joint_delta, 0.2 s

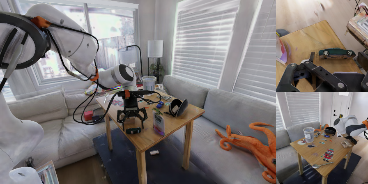R joints -54 10 60 -122 -39 89 -31, 420 -113 14, -42 -57 -70, -81 59 0, 88. Camera 124 -454 402, 64 66 -39, 71 -71 -2

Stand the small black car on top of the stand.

R468423505488560536436500
